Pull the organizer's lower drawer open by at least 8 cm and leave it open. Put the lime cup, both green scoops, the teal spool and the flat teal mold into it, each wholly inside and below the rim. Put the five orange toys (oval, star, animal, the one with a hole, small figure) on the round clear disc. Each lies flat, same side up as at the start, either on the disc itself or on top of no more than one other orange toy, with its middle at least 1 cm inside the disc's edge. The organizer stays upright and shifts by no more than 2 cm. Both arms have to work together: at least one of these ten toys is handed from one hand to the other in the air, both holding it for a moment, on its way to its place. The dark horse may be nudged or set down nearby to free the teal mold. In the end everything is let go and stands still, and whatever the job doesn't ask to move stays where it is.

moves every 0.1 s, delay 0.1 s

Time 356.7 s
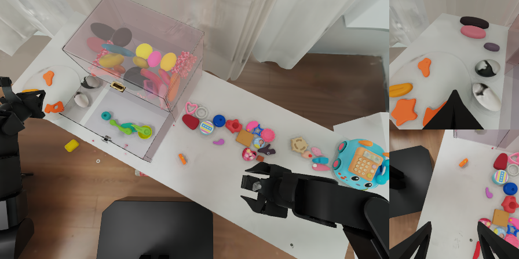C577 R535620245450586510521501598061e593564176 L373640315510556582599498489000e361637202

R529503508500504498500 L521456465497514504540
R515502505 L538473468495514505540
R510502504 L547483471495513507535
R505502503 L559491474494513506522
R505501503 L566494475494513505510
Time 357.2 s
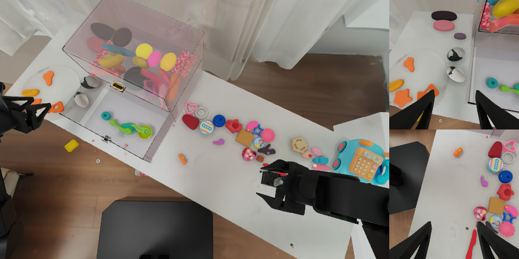C577 R543620246451587511524501597061e593563175 L388628300522567570594503467059e357635201

R505501503 L571494476494514505500e512497519
R504501503 L568492477495513506500e508492523
R503501502 L565492476494514507500
L563494476494513506500
L568495476494513505500e490459546
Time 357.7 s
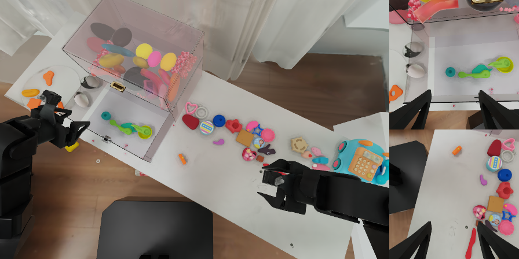C577 R544621247452587512525501597061e593563175 L419629289527580553586505449064e363632211

L565496473493515508500e485442556
L552497476494514512500
L554499476493513509500
L559503474492513508500
L564503474491513507500
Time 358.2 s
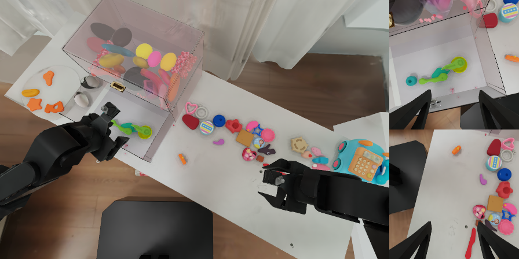C577 R545621247452587512525500597061e593563175 L450628277527589536573505432064e367610235

L562504476491512507500e551460538
L559504479491511508500e555463531
L550511483492510509500
L545518486492508508500
L530536490491506509500
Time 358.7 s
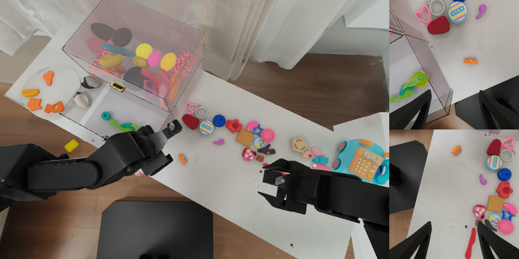C577 R545621247452587512525500597061e593563175 L480630266522596518558502418064e392594251

L520547495492504510500e532494503
L511554497492501510500e527495502
L505554502495502512500
L505543502495501507500
L504541499495499505500
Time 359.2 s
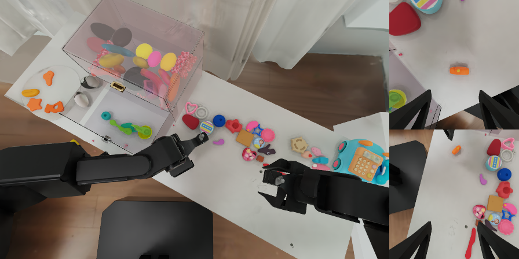C577 R545621247452587512525500597061e593563175 L489650265508599507550502414064e408594252

L499535494495499503500e511501499
L498525494496499501500e508494501
L496509500
L499499503
hold
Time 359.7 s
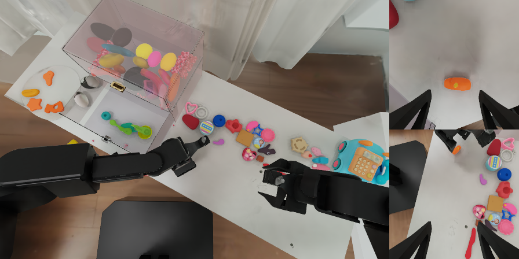C577 R545621247452587512525500597061e593563175 L490662264505600503550501413064e412594251

hold
hold
hold
hold
hold
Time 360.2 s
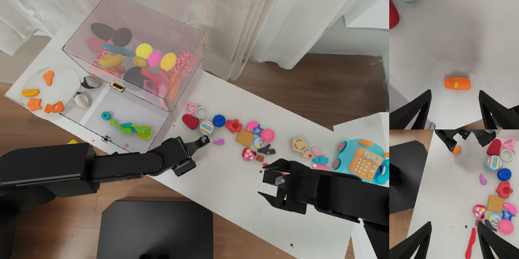C577 R545621247452587512525500597061e593563175 L490662264505600503550500413064e413594251

hold
L500503499
L501506499
L501508498500501501500
L502509497e508494501
L502510496e508493501
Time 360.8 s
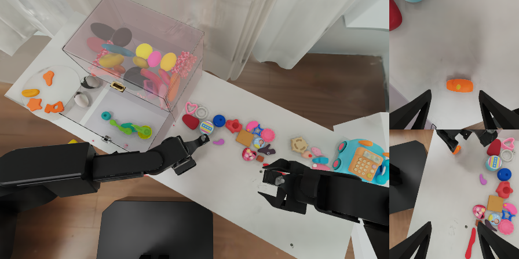C577 R545621247452587512525500597061e593563175 L490663264505600502551499414064e413594251

L500508499
L500506502
L501508500
L501510498
L501509497e506498500
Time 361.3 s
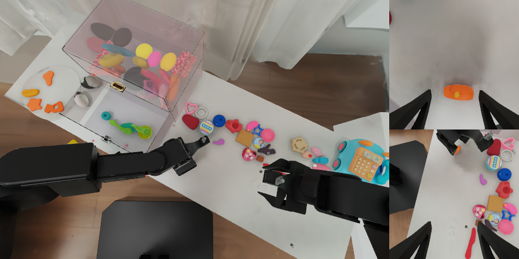C577 R545621247452587512525500597061e593563175 L490666264505600503550501414064e415593251

L501510495e506499499
L499510496
L501505500
L501504500
L501503498
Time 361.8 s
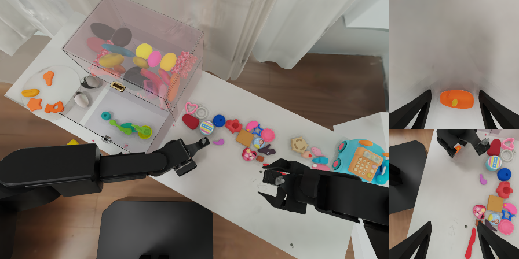C577 R545621247452587512525500597061e593563175 L490669264505600503551500414064e416593251

L501502497
L501502497
L501503496
L501502497
L500501498
L500501498
L500501498
L500501498
L500501498
L500502499
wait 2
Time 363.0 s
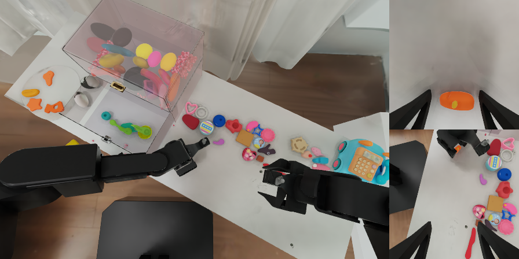C577 R545621247452587512525500597061e593563175 L490670264504600503550501413064e417593251

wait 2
L500500500499501500495
L500500500499500500495
L500499501500499500490
L500500501500499500490
L500499500499500500490
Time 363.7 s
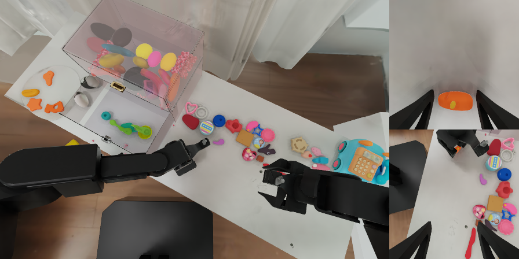C577 R545621247452587512525500597061e593563175 L490670263504600503549500413051e417593251

L500499500499500500490
L500500501500500500490
L500500501500500500490
L500500500500500500490
L500499501500500500490
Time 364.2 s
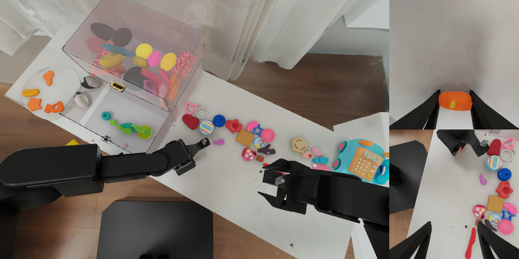C577 R545621247452587512525500597061e593563175 L490670263504600503549500413038e417593251

L500499500500500500495
L500500500500500500495
L500500500500500500495
L500500500500500500505
L500499500
hold
L501489503500500499500
L501478505501500498500
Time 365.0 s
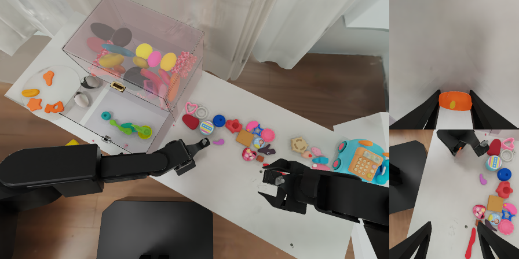C577 R545621247452587512525500597061e593563175 L490670263504600502549500413038e416592251

L500463505
L499451503502500497500
L493443500503500496500
L486442497503499496500
L482438494504500494500
